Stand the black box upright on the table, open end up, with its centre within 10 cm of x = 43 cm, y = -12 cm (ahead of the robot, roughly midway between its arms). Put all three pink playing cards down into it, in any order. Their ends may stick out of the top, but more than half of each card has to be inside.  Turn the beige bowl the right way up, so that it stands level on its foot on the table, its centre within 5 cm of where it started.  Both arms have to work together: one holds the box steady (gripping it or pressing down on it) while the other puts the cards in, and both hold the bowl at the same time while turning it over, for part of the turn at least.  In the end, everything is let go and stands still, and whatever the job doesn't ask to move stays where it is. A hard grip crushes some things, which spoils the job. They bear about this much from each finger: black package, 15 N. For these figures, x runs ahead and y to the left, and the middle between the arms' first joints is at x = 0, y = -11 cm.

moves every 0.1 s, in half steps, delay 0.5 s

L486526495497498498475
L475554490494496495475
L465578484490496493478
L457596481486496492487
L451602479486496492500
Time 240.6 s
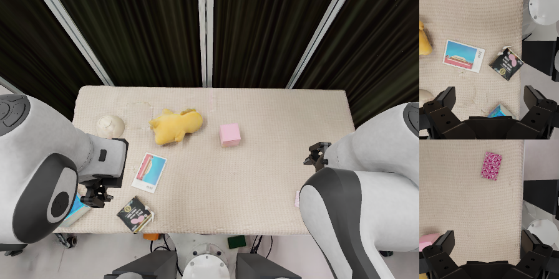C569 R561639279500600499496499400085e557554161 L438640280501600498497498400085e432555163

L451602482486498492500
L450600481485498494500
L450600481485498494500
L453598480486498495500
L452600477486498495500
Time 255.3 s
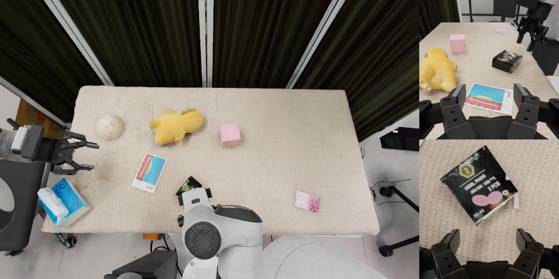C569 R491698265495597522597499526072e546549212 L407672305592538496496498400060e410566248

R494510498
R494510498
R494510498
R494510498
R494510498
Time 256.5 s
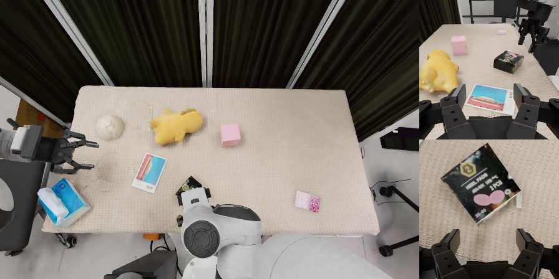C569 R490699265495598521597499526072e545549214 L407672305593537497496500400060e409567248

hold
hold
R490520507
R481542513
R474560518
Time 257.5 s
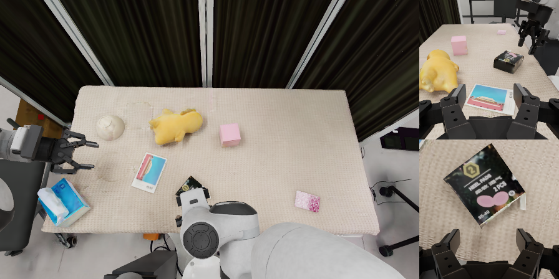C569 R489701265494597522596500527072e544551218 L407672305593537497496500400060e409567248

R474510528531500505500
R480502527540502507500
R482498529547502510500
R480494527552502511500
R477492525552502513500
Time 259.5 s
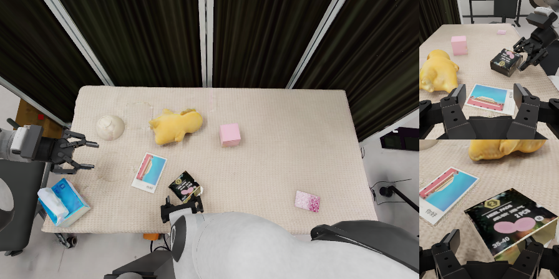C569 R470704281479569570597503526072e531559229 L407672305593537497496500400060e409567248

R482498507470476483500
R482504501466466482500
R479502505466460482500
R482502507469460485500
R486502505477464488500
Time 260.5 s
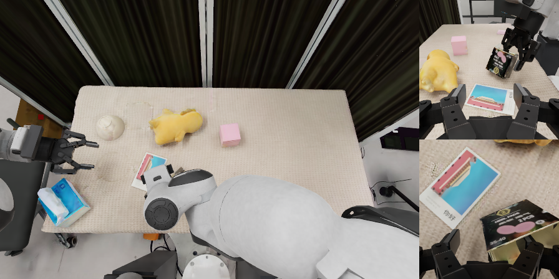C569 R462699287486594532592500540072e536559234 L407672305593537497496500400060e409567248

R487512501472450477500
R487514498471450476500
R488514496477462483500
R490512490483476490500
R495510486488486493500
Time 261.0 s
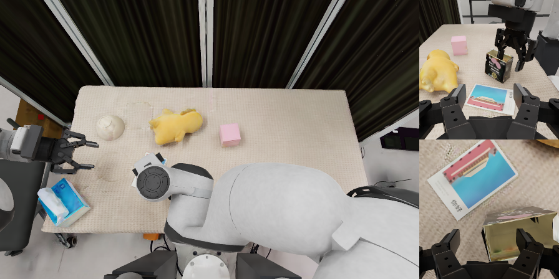C569 R459699288490598515579499561072e541562240 L407672305593537497496500400060e409567248

R500506483491490496500
R502502484492492494500
R505500484494492495500
R503500485494492495500
R505500484494492495500
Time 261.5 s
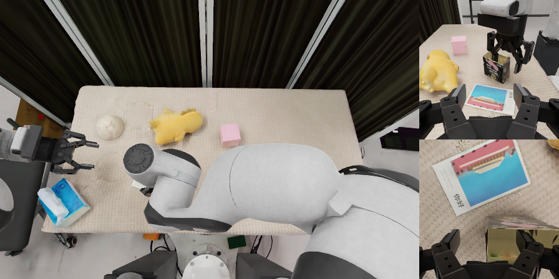C569 R457700290498600504565499576072e542566247 L407672305593537497496500400060e409567248

R505500484494494495500
R505500484494494495500
R505500484494494495500
R505500484494494495500
R505500484494494495500
R505500484494494495500
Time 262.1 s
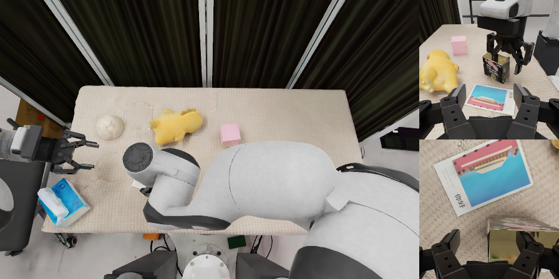C569 R457701290498600503564499577072e542567248 L407672305593537497496500400060e409567248

R504500488495494496500
R503500492497496498500
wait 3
R501498498500498497460
R500498500501500498460
R500498500501500498460
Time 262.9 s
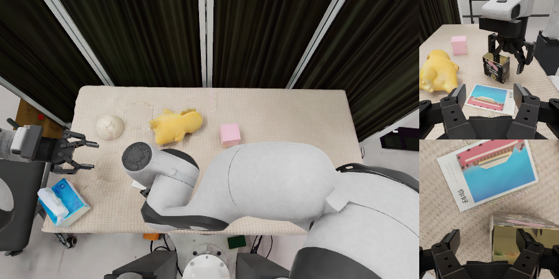C569 R457701288499600500562500578072e542567248 L407672305593537497496500400060e409567248

R498498499500500500460
R498498499500500500460
R498498499500500500468
R500498500501500498478
R500500500501500498488
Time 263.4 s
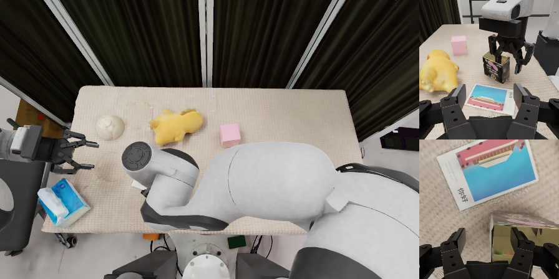C569 R458701288500600500562500579053e542567248 L407672305593537497496500400060e409567248

hold
hold
hold
hold
hold
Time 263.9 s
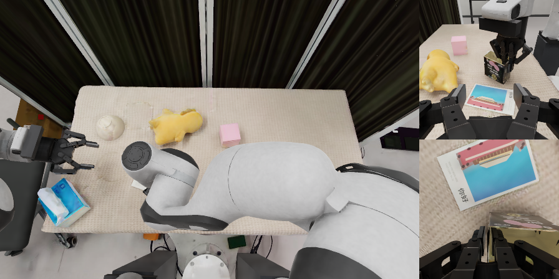C569 R458701288500600499562501579008e542567248 L407672305593537497496500400060e409567248

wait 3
R504500505513504489500
R505498506523508479500
R504496505533510472500
R502488504540510470500
R502482507544512470500
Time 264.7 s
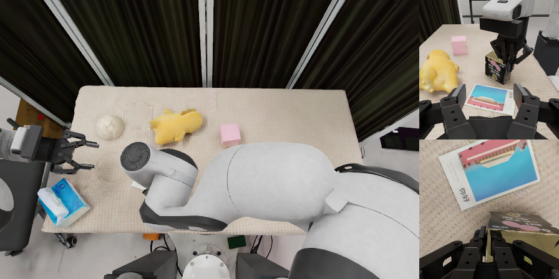C569 R457701288500600499561500579006e541567247 L407672305593537497496500400060e409567248

R506480512544512470500
R507472515533512479500
R507464515521512491500
R507452518511526498500
R511444518509540501500
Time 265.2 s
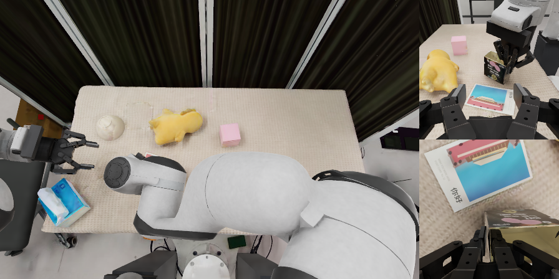C569 R458702288514598512563482576007e534567244 L407672305593537497496500400060e409567248

R515446513505550504500
R517450510502556504500
R523464509501558506500
R529474511500560507500
R535486516501560508500
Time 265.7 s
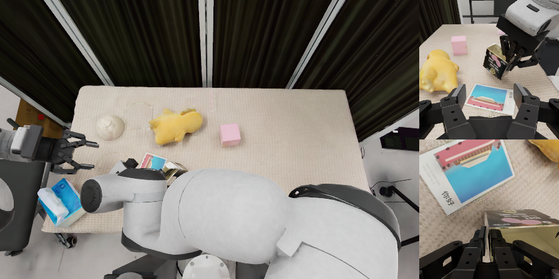C569 R457698288527593524566464566007e528566240 L407672305593537497496500400060e409567248

R541492518501560508500
R545494520501560506500
R545494520501560506500
R545494520502560504500
R543494519500562503500
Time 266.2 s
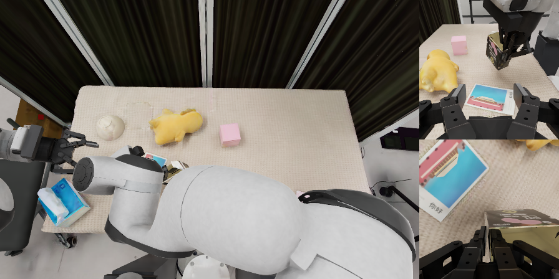C569 R460691290531594514585466541007e530564238 L407672305593537497496500400060e409567248

R543494519502562501500
R540494520502562501500
R540494520502562501500
R540496520502560501500
R542496521502560501500
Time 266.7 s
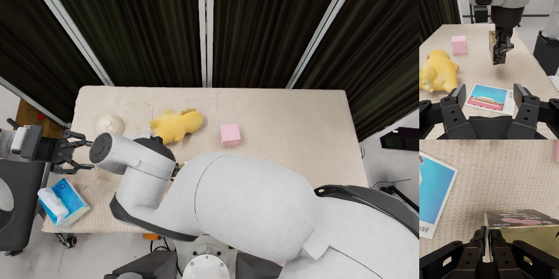C569 R467691294531595502595469508007e532564239 L407672305593537497496500400060e409567248

R542496521503562500500
R542496521503562500500
R542496521504562501500
R540496520504562501500
R542496521503562502500
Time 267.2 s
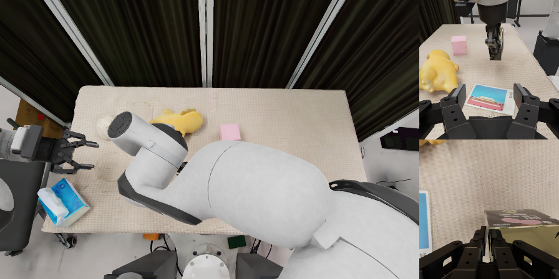C569 R475691299529595490591470470007e535564241 L407672305593537497496500400060e409567248

R542496521505562504500
R541494522505562504500
R541496522505562504500
R541496522505562504500
R539498521506562502500
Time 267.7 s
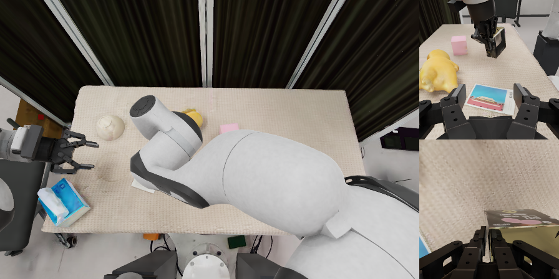C569 R482691303523595481573470439007e537564242 L407672305593537497496500400060e409567248

R540500520504562501500
R539504518506562502500
R538508516506562502500
R533522512512560501500
R529532508514558501500
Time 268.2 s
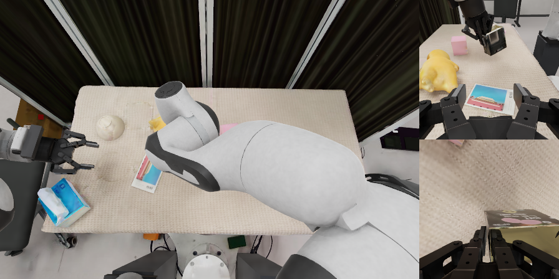C569 R488691307515595474550470419007e540564243 L407672305593537497496500400060e409567248

R520526500513544499500
R515526493514532501500
R509524494518524503500
R508522493519522501500
R509518491517520500500
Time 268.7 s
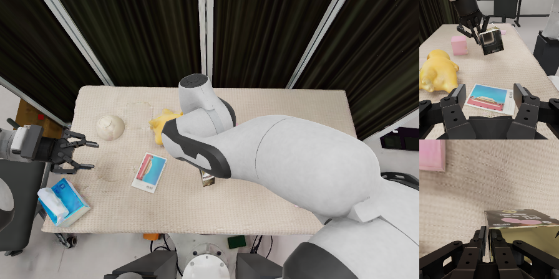C569 R494693311505596473518472406007e543564244 L407672305593537497496500400060e409567248

R511510491514514501500
R510508493517510500500
R510508493520508500500
R511510491524506498500
R513508489520504497500
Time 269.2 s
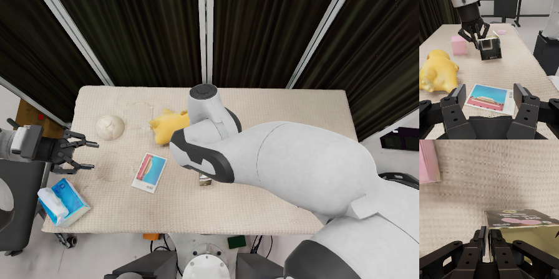C569 R495699312501598479502479402007e543564244 L407672305593537497496500400060e409567248

R513502489515504496500
R513498492511504498500
R515494496510504497500
R516494499508502499500
R514494498507502498500
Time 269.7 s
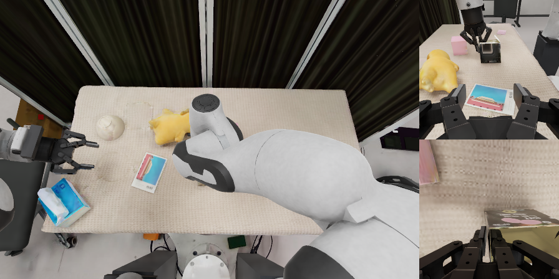C569 R495702311499599487498487401007e543563243 L407672305593537497496500400060e409567248

R511496498507502498500
R512496497507502498500
R512496497507502498500
R512496497507502498500
R512496497507502498500
